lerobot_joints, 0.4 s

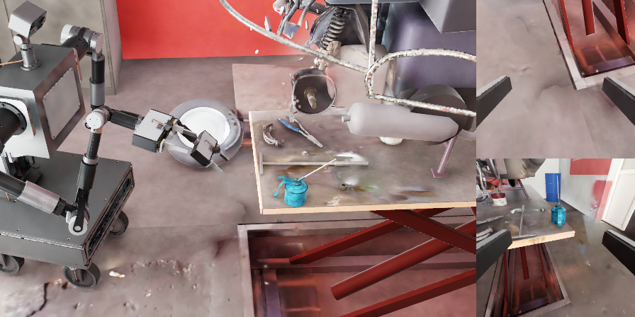R joints 141 -103 -111 -110 -22 88 15, 669 -138 152, 98 -3 -21, -3 -100 0, 82. L joints -81 -89 101 -101 14 47 -17, 631 426 -395, 72 3 -69, 2 -100 -2, 82. Torso joints 151. Base. Camera 1179 -1587 1297, -18 76 -62, 97 23 0
{"right_j1.pos": 140.8, "right_j2.pos": -102.6, "right_j3.pos": -111.5, "right_j4.pos": -109.9, "right_j5.pos": -22.2, "right_j6.pos": 88.3, "right_j7.pos": 15.4, "right_grip.pos": 100, "left_j1.pos": -80.5, "left_j2.pos": -88.7, "left_j3.pos": 101.1, "left_j4.pos": -100.7, "left_j5.pos": 13.8, "left_j6.pos": 46.6, "left_j7.pos": -17.1, "left_grip.pos": 100, "t1.pos": 151.0, "forward.pos": 0.0, "left.pos": 0.0, "turn_left.pos": 0.0}

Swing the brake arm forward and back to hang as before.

{"right_j1.pos": 140.8, "right_j2.pos": -102.6, "right_j3.pos": -111.5, "right_j4.pos": -109.9, "right_j5.pos": -22.2, "right_j6.pos": 88.3, "right_j7.pos": 15.4, "right_grip.pos": 100, "left_j1.pos": -80.5, "left_j2.pos": -88.7, "left_j3.pos": 101.1, "left_j4.pos": -100.7, "left_j5.pos": 13.8, "left_j6.pos": 46.6, "left_j7.pos": -17.1, "left_grip.pos": 100, "t1.pos": 151.0, "forward.pos": 18.4, "left.pos": -5.3, "turn_left.pos": 2.2}
